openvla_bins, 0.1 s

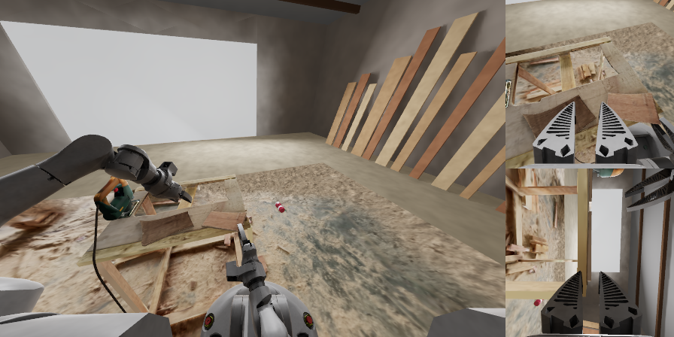R -63 305 704, -31 -42 85, -1 -90 -44, 40. L -335 153 683, 4 51 86, 100 2 -6, 59. Base. Camera 1338, 0 -89 -46

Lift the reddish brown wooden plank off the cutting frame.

128 128 128 128 128 128 80 128 128 128 128 128 128 126 128 128 128
